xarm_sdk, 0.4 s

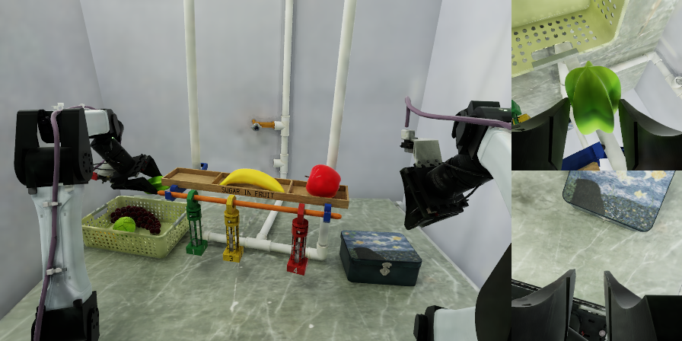R 181 -316 233, 65 19 -74, 29 -96 1, 25. L 441 312 190, 41 -34 -85, 89 -5 45, 45. Camera -321 -11 520, 94 3 -35, 3 -100 0
right.set_servo_cartesian([180.7, -315.8, 232.9, 179.5, -42.3, 17.3])
right.set_gripper_position(240)
left.set_servo_cartesian([441.2, 312.3, 189.8, 152.2, 16.3, 78.6])
left.set_gripper_position(430)

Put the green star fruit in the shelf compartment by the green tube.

right.set_servo_cartesian([180.6, -315.5, 232.9, 179.5, -42.3, 17.3])
right.set_gripper_position(242)
left.set_servo_cartesian([391.7, 284.6, 285.2, 153.8, 26.6, 83.4])
left.set_gripper_position(364)
